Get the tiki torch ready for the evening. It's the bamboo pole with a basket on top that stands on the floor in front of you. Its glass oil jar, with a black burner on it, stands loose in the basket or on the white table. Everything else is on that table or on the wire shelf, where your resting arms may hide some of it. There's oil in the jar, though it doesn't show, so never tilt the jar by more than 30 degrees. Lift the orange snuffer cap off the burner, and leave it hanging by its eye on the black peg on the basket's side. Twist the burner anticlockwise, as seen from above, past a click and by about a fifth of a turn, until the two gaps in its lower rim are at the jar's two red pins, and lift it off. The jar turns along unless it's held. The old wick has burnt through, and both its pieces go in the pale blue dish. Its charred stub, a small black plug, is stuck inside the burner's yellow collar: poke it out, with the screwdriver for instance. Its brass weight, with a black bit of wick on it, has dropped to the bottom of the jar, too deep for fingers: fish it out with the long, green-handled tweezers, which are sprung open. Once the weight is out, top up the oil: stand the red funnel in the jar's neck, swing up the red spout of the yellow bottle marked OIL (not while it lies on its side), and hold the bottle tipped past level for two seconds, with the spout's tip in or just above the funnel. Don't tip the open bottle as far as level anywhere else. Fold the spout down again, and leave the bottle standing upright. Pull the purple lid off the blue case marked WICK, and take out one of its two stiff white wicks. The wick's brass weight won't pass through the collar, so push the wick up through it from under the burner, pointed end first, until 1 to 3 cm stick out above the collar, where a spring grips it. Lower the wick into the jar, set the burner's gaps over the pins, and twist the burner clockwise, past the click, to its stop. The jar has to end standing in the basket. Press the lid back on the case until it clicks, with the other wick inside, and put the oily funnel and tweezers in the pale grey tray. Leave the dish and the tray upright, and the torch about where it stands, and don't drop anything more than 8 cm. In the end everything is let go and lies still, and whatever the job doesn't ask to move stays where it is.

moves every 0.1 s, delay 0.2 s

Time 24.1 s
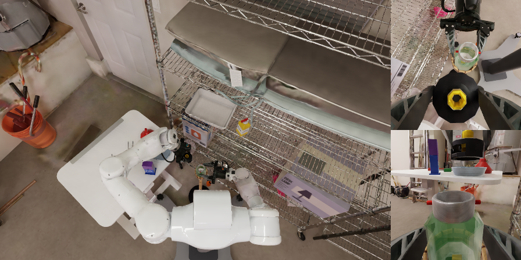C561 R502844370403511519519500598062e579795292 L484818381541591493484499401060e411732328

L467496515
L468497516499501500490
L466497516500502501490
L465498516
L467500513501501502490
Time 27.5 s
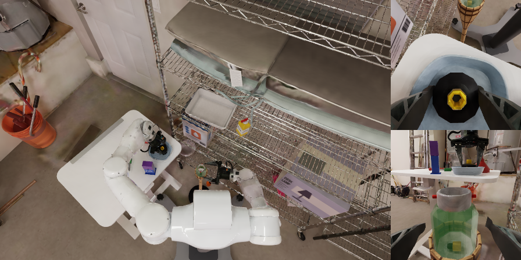C561 R510844369403512519520500598087e583794290 L447827397533594491476500403060e413735330

R511498497 L499504499
R509498498 L500503500500500500516
R507498498 L500502500500500500516
R507497499 L500501499500500500514
R506497498
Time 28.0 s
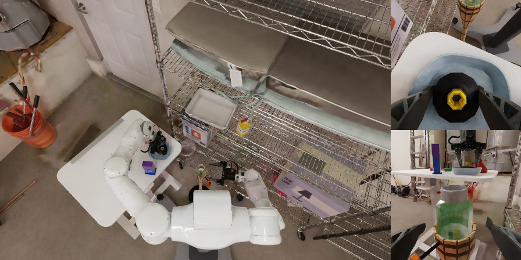C561 R516843368403512519520500598087e587793289 L447828397533594492476500403066e413736330

R507498498
R505498498
R503498499
hold
hold
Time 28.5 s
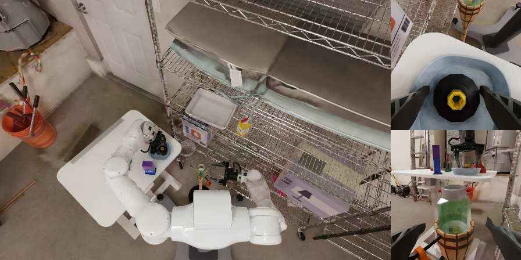C561 R520843367403512520520500598087e588792288 L447828397533594492476500403074e413736330

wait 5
L497492501
L494484502
L488471503501500501500
L485463502502502501500
L477468498504506503465
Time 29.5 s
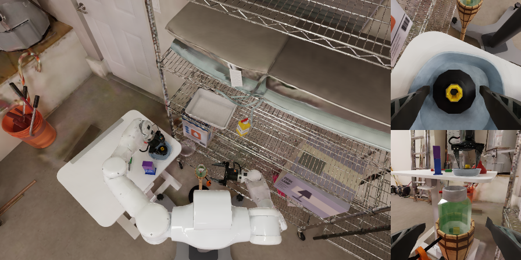C561 R520842367403511519519500598087e588792288 L445824396532594491476499403074e411734329

L472478493506509505465
L469490487507511507477
L470497485508513507494
L481500489505510505500
L480500489505509505500
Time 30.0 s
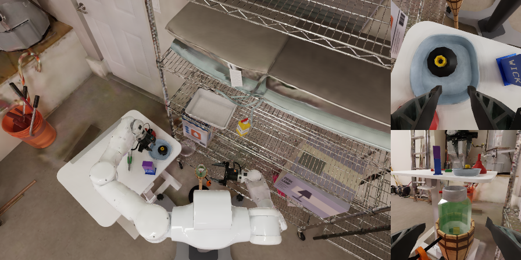C561 R520842367403511519519500598087e588792288 L431814393523597496462505407040e404728321

L475501487507512507500
L478501487505509505500
L481501487505510505500
L475501486507512507500
L479502487505508505500
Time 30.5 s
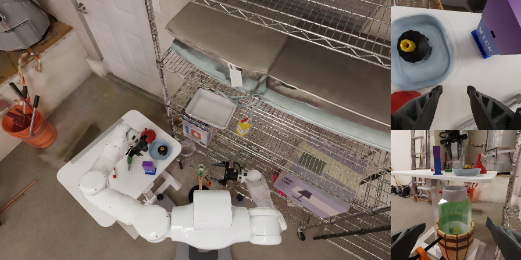C561 R520842367403511519519500598087e588792288 L420815387514599502448509415039e398726312

L481501488505509504500
L475501486507513506500
L478502486505509505500
L481502487505509505500
L475502485506512507500
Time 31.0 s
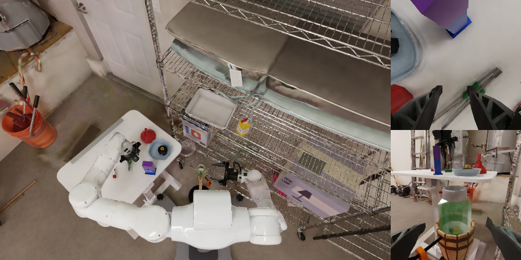C561 R520842367403511519519500598087e588792288 L406816380503599512430511430039e392725298

L478502485504508506500
L481502485504508506500
L476502484506512507500
L479503484504509505500
L480502485504509505500
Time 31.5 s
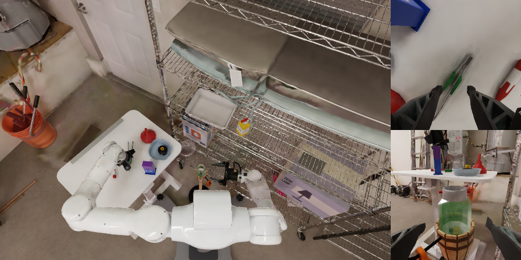C561 R520842367403511519519500598087e588792288 L394817374495597523417508445039e390725286

L479501486505511506500
L479502484504508506500
L485501488503507504500
L486500490503506504500
L487501491503505504500
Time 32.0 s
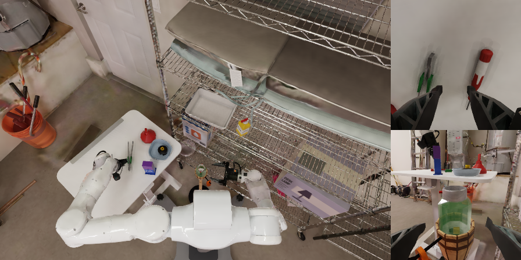C561 R520842367403511519519500598087e588792288 L384818367490594532409504459039e389724274

L491501493502504503500
L492500494501503502500e501493495
L495500496e501493498
L495499497501502501500
L494499497502503502500
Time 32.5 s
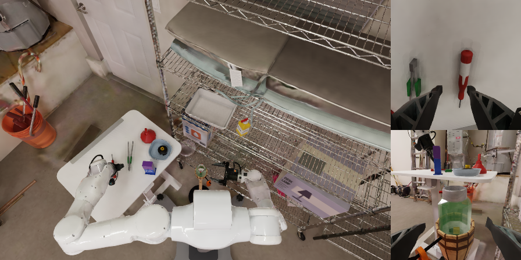C561 R520842367403511519519500598087e588792288 L378818363487592537405500467039e390723268

L493499496502503502500
L494500496501502502500
L496500497
hold
hold
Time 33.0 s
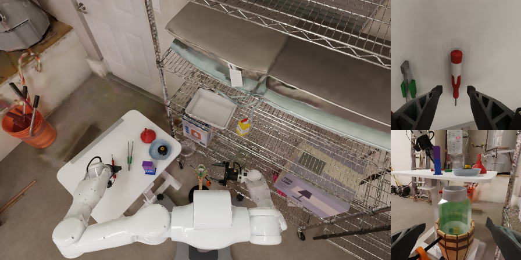C561 R520842367403511519519500598087e588792288 L375818362486591540404498471039e390721266

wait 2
L500505502
L499509503
L499516505500501500500
L498518506
L498515504
